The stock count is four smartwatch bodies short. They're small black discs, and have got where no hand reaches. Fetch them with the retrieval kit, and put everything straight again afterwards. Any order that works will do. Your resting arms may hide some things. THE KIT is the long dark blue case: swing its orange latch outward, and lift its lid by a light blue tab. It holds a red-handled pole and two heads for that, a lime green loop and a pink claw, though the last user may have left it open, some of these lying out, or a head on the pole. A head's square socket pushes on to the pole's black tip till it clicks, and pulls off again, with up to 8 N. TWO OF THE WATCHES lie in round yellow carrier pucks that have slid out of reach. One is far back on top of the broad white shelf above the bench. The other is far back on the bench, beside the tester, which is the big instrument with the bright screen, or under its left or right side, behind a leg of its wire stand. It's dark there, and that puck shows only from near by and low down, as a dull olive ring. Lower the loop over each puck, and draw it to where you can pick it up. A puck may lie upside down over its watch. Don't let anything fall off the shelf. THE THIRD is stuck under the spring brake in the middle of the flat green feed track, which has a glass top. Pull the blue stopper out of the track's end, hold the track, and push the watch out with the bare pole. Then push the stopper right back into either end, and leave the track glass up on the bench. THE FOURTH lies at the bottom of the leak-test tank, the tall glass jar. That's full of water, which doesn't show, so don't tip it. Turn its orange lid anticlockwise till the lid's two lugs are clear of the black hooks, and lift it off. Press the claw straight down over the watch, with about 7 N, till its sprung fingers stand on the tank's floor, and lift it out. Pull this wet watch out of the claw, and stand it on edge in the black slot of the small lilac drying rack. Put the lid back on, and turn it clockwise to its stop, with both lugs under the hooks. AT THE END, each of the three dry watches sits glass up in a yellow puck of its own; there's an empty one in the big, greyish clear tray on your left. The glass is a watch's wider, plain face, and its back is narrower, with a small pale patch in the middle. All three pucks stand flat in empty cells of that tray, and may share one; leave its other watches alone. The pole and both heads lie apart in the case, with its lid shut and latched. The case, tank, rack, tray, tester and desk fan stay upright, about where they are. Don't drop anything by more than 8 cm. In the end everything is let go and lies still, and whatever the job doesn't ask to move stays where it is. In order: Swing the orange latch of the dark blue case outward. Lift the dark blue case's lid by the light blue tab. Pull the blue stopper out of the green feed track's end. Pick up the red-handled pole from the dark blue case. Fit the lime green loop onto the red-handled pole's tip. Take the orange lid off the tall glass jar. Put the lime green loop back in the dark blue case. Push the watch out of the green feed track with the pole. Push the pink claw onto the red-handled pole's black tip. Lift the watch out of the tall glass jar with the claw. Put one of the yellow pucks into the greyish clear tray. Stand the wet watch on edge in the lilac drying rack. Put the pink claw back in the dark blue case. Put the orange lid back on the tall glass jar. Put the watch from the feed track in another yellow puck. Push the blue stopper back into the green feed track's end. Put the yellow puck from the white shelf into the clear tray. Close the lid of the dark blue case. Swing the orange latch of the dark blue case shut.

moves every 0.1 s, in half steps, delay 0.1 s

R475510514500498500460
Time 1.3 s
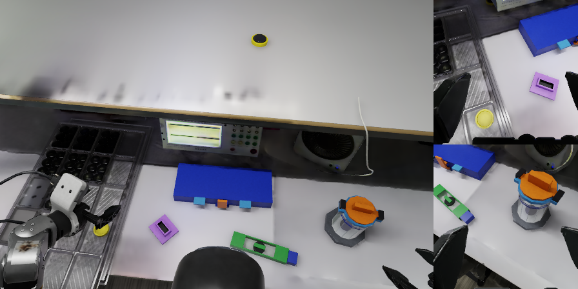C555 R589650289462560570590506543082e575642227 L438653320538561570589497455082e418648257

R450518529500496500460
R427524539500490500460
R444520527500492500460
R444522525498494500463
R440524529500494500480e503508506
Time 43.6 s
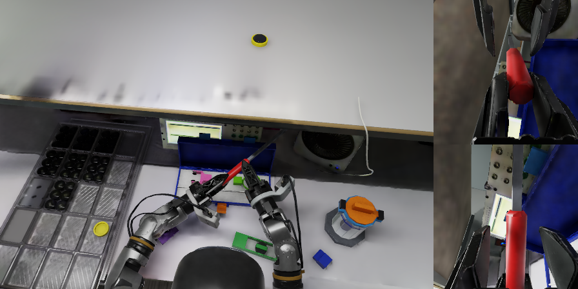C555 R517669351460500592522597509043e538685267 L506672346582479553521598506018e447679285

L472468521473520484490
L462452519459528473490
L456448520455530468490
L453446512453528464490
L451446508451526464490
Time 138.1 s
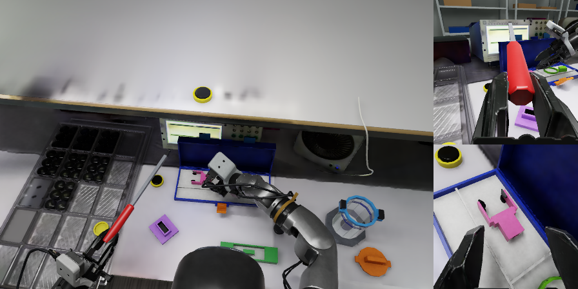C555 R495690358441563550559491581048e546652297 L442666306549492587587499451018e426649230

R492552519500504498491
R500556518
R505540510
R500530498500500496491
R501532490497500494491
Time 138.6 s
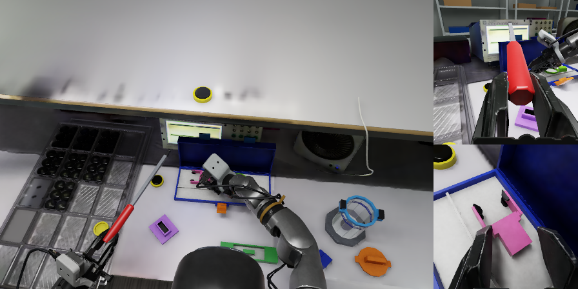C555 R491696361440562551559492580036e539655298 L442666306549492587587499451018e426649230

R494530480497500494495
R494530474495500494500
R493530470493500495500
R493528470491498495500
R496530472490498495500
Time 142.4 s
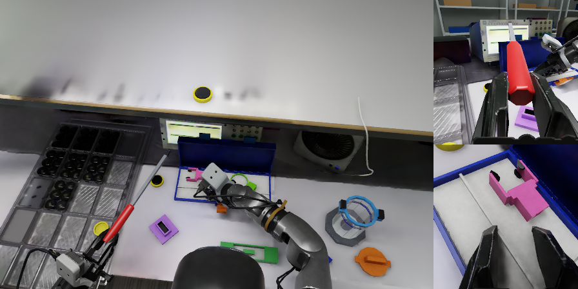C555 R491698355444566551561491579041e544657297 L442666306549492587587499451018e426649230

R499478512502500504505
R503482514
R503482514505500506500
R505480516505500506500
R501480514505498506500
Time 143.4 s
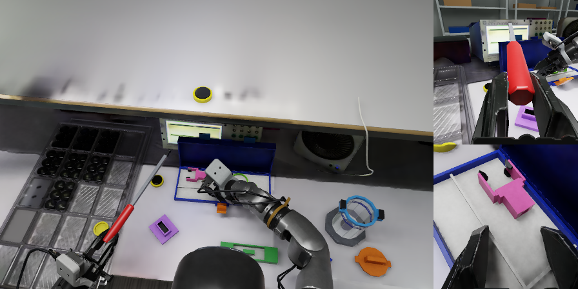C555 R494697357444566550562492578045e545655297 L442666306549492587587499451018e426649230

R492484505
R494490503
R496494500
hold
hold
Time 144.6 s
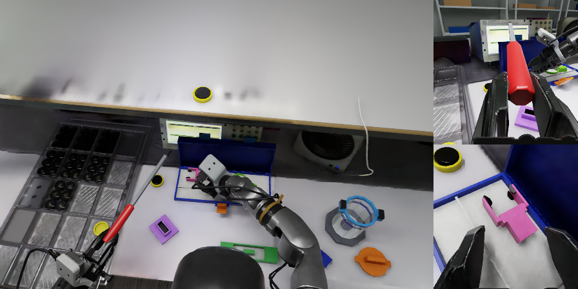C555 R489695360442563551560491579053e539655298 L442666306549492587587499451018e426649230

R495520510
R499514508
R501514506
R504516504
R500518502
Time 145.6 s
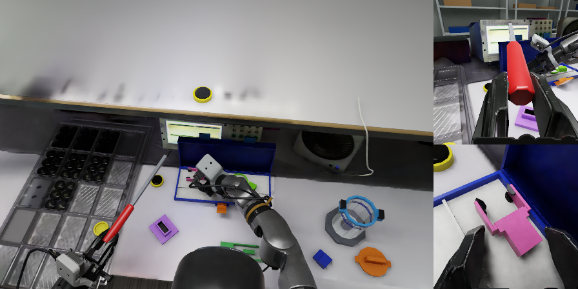C555 R487699363441562551560492579053e530656297 L442666306549492587587499451018e426649230

R504508498
R502508498
R502508496
R504506498
R502506498
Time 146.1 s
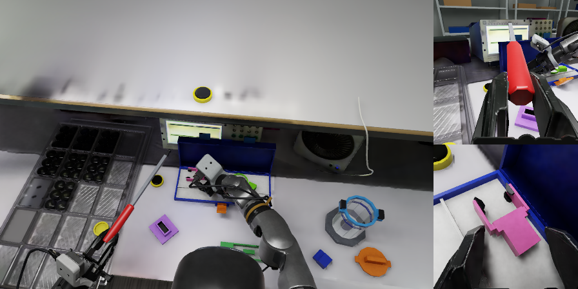C555 R487699363442563551560491580053e529656297 L442666306549492587587499451018e426649230

R502506498
R502506498
R502504496
R502504498
R502504498
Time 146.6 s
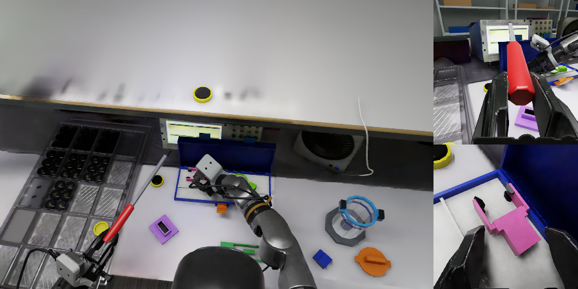C555 R487699363442563551560490580053e530656298 L442666306549492587587499451018e426649230

R502504500
R500504498
R502504500
hold
hold
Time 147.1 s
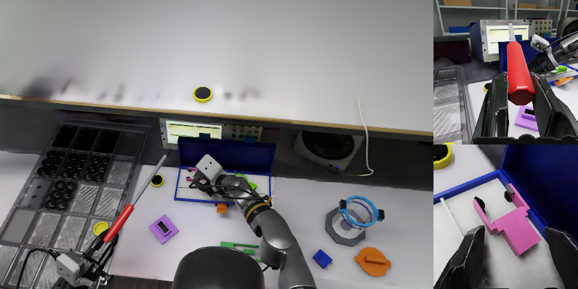C555 R487699363442563551560490580053e530656298 L442666306549492587587499451018e426649230

hold
hold
R501502492
R501502484
R492500481
R492502483498496500479
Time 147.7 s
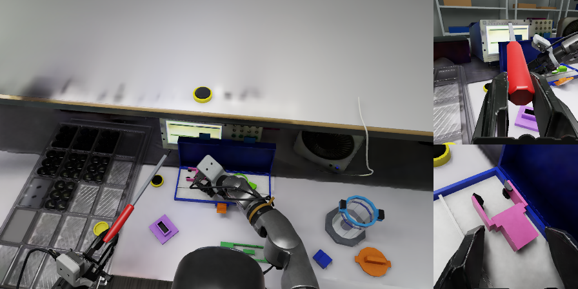C555 R488699362443563553561489579053e533656298 L442666306549492587587499451018e426649230

R490504481496496502479
R494502482498498502488
R499500486
R497500484
R494502482
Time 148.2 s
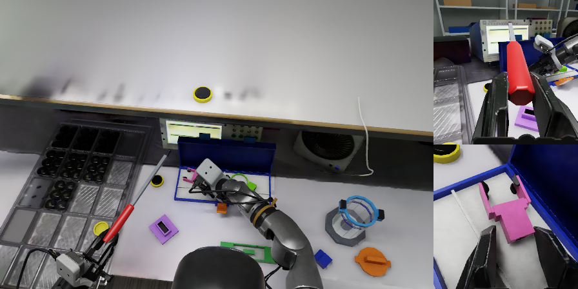C555 R487699359443563552560489579033e537657297 L442666306549492587587499451018e426649230

R495502484
R493502489
R493502491
R493504493
R493502493
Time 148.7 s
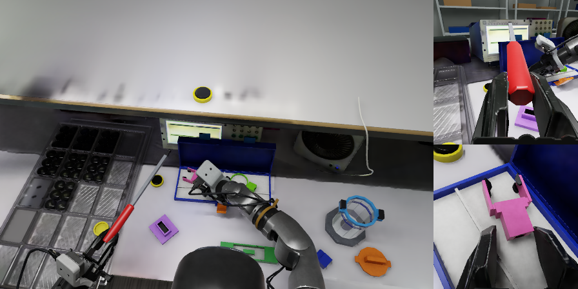C555 R487699358443563553560488579032e538657297 L442666306549492587587499451018e426649230

R493504493
R493504491
R495502492
R493502493
R493502495
R496502496
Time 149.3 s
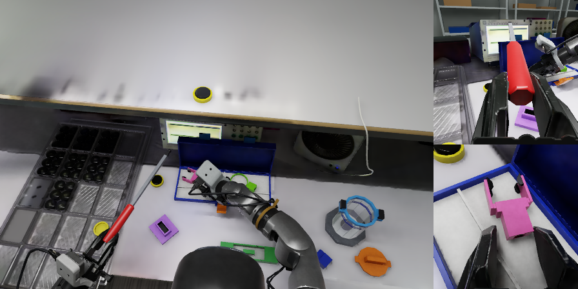C555 R487699358442563552560489579032e538657297 L442666306549492587587499451018e426649230

R496502496
R496502502501488506500
R499502506503480508500
R499502510507476509500
R503502510506484503500
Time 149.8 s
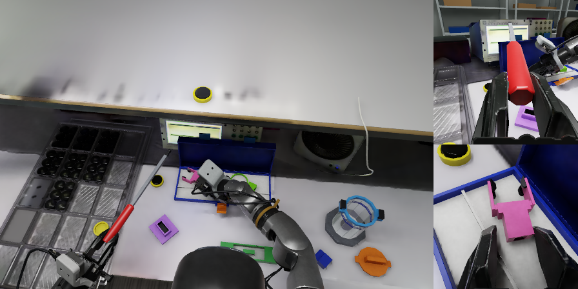C555 R486699358434559546553493584032e535658297 L442666306549492587587499451018e426649230

R507502513506492499500
R501504512504496498500
R504504518506498495500
R505502510506500495500
R511502507504500496500
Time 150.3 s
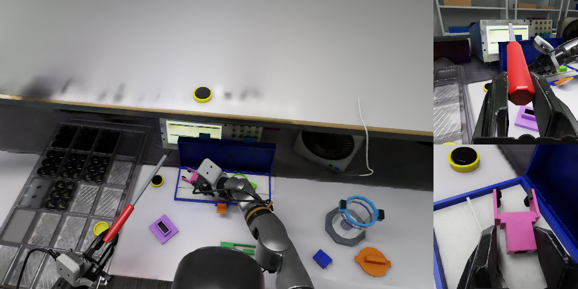C555 R484699359430557544549493587032e527658296 L442666306549492587587499451018e426649230

R510502505
R511502507503502494500
R511502507503502494500
R511502507503502494500
R510502505503500494500
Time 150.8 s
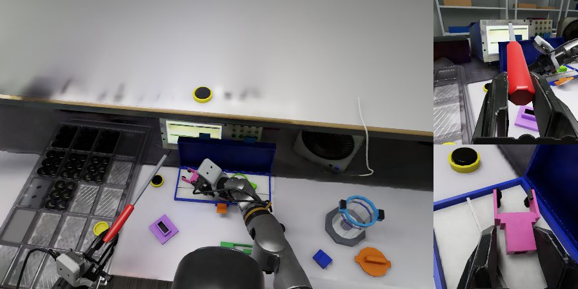C555 R484699359430556544548493587032e526658296 L442666306549492587587499451018e426649230

R510502505503502494500
R510502505503502494500
R511502507503502494500
R510502505
R510500505504500496468
R509500505502502496468
R509500507502502498478
R507500505502502498479
R507500505502502498479
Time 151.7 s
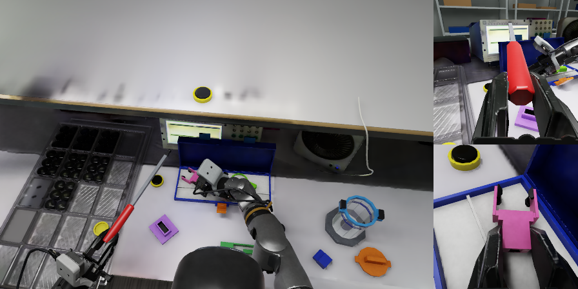C555 R484700359430557543548492587022e526658296 L442666306549492587587499451018e426649230

R504500504
R504500504
R504500504
R504498504
R504500504
R504500504
R504500504
R504500504
R506480497
R507460493
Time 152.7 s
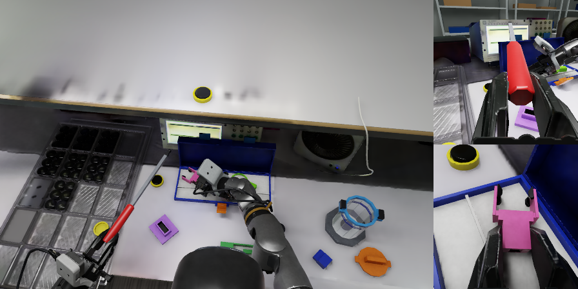C555 R486700360431558543548492587022e530657296 L442666306549492587587499451018e426649230

R505444486
R482430480503496506490
R493432446511502529490
R513436421520512546490
R512430392528514564490 L534508523499514494490
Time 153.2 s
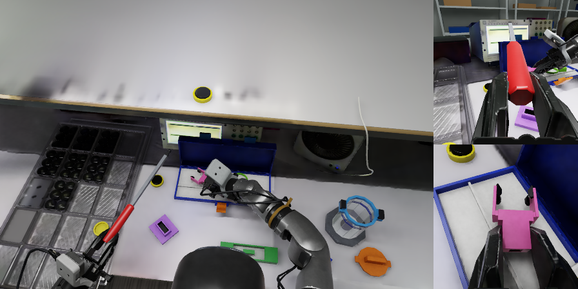C555 R496697352435557550557492582022e549658292 L442666306549492587587499451018e425650233

R510414393534516569490 L566518546497528486490
R515400400539518573490 L600526559492542483490
R532412405536520569490e547552375 L606528559489544485490
R540408410538522569490e527544375 L615522554487548491490
R555408423540528565490 L619514550488550497490
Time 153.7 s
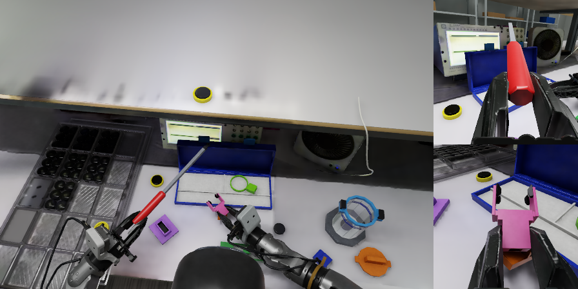C555 R505691327430517569571509570022e568669267 L462667319571484569568491427018e422658247

R566410430540530561490 L622504541490552505490
R572412433538530563490 L626496535491552511490e515534601
R581416439534532561490 L627490523494552519490
R585424440532534561490e473514418 L626480517496552524490
R592426448527538560490e472510428 L623474509499550534490
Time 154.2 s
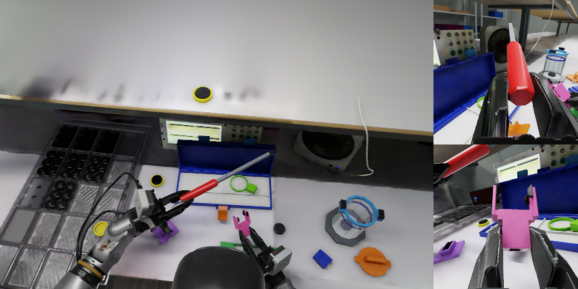C555 R520681312451478584579529554022e567674246 L490661327593491535535495406018e425664270

R598430455525540558490 L621470505501550538490
R610428472521542556490 L576492499499532528490
R615430480517544559490 L530510501495512516490
R616432496511544559490 L500510502497500506490
R617434506507546560490e488498473 L500494502
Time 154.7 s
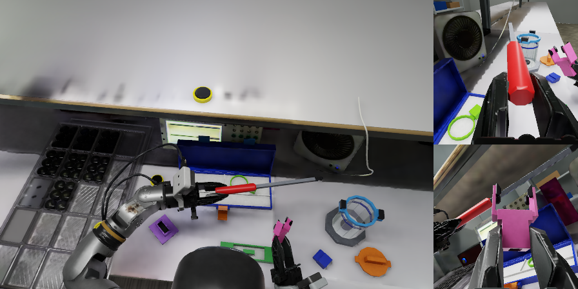C555 R540670306491456589575556535022e563675237 L505659327599507514514499401018e431662286

R614440520505544558490e482506482 L500492504
R613444528503544558490 L500490502
R602448541503542556490 L500490502
R594454546501540556490 L500492502
R585466555501538558490 L500494502
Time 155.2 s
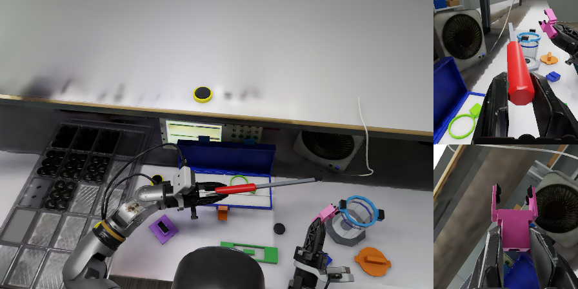C555 R560661315536463586552584514022e559678242 L505658328599508514514500401018e431662286

R580476559499536558490 L500496500
R570488568497536558490
R565500575493536559490
R546508568495532553490e438502610
R533512557494528545490e440490594
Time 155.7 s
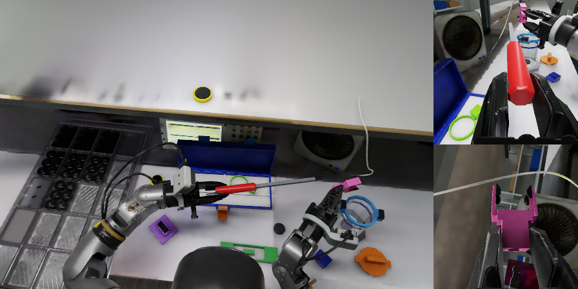C555 R571658333566489575513599504022e550683262 L505658328599507514514500401018e431662286

R504512528496518526490
R482500504501512512490
R481496490504506504490
R491486491506504499490
R499484494508504499490
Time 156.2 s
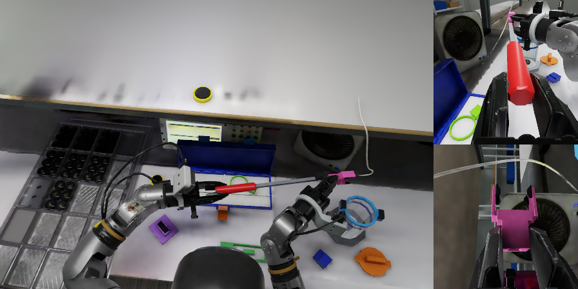C555 R569661337572500570502600498022e541683272 L505658328599507514514500401018e431662286

R501486494508502501490
R501486494508502501490
R501486494508502501490
R501490494506502499490
R500492496
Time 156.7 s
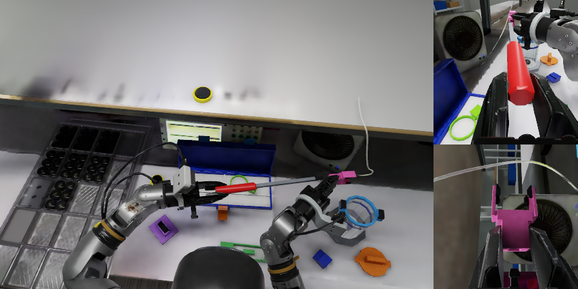C555 R569660337573499569501600500022e541682272 L505658328599507514514500401018e431662286

R500494498
hold
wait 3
R494502503500500502490
R490502505
R489504507500500504490
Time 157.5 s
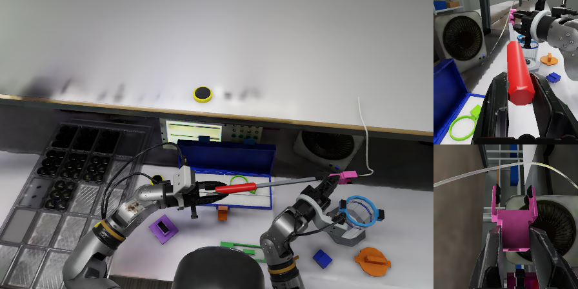C555 R569659336573498569501600502022e541682273 L505658328599507514514500401018e431662286

R489506507
R487506507498500504490
R489506507
R492504505
R498504502
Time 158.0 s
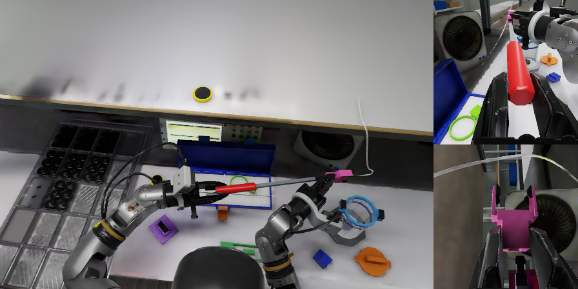C555 R567659338573499568499600502022e539682274 L505658328599507514514500401018e431662286

R498502502
R498502502
R498502502
R498504502
hold
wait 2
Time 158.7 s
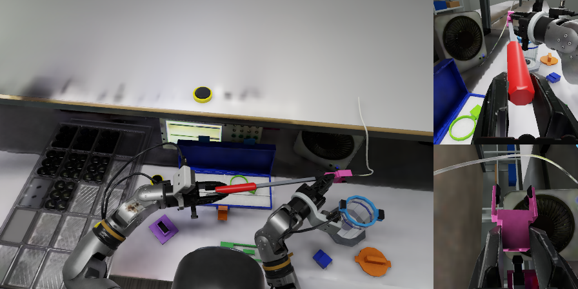C555 R567660338573500568499600502022e538682274 L505658328599507514514500401018e431662286

hold
R494500499
R490500499
R490498497
R490496497
R490498497
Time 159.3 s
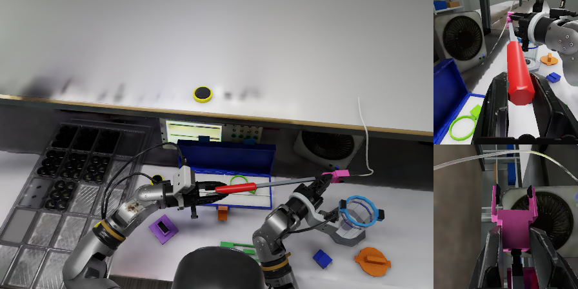C555 R565660337573500569498600502022e538682274 L505658328599507514514500401018e431662286

R488498497
R494498497e502500500 Le500500500
R492498497
R486498499
R484496499
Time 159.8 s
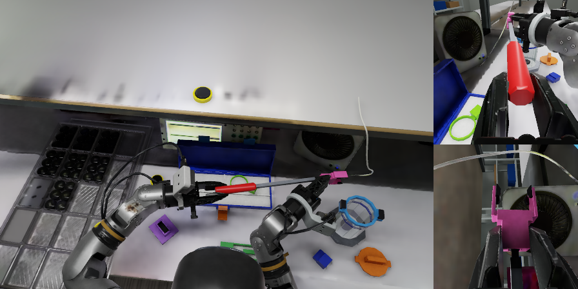C555 R564660337574500568498600502022e537682274 L505658327599507514514500401018e431661286

R486496501
R486496503
R500500500500500500490
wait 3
R502500502
R508500503
R510500505500496500490
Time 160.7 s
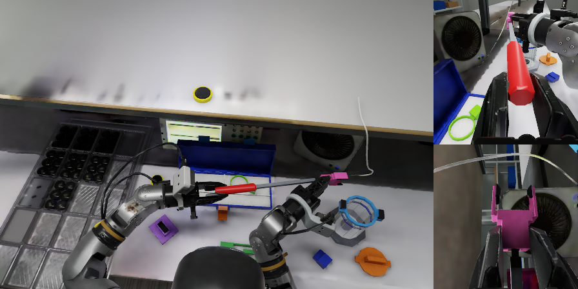C555 R564660336574500567498600502022e537682274 L505658327599507514514500401018e431661286

R512498505
R516498503
R514500499
R512500497
R506500497
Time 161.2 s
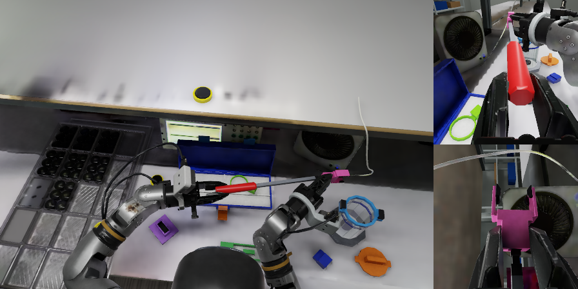C555 R565660338572500569498600501022e539682274 L505658328599507515515500401018e431662286

R506500497
R506500495
R506500495
R506500497
R504502498
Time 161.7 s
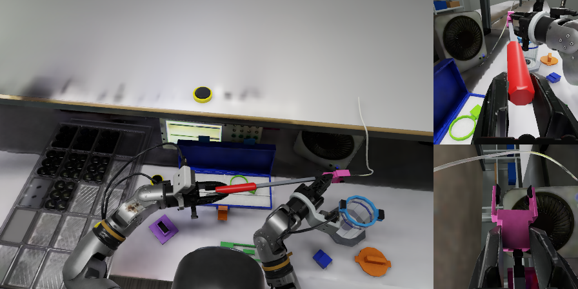C555 R566659337573500569498600502022e539682274 L505658328599507514514500401018e431662286

hold
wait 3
R496500502
R492500503500498500490
R490500503
R486500503
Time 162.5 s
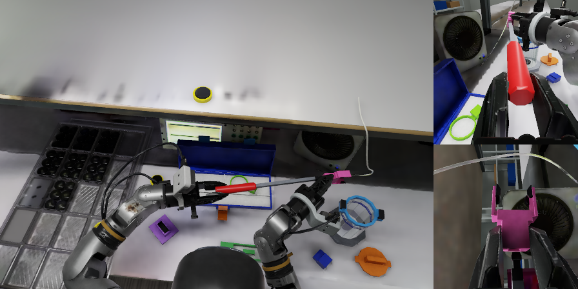C555 R566660337573500568498600502022e539682274 L505658328599507514514500401018e431662286

R484500501
R486498499
R486498499
R484498499
R484498499
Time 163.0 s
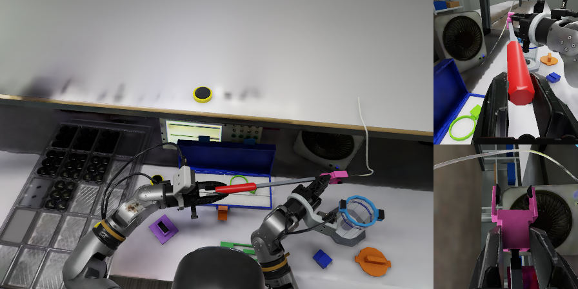C555 R564660337573501568497600502022e537682274 L505658328599507514514500401018e431662286

R488498501
R488498503
R488498505
R488498505
R488498505
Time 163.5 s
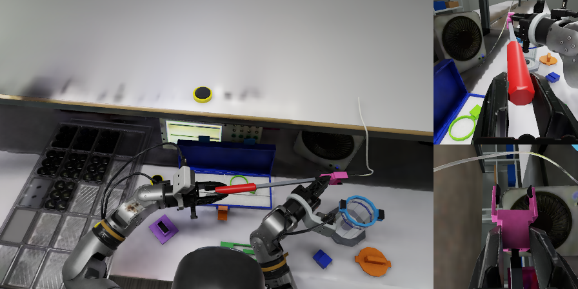C555 R564660336574500568498600502022e537682274 L505658327599507513514500401018e431661286

R488498505
R490498505
R490498503
R492496503
R494496503
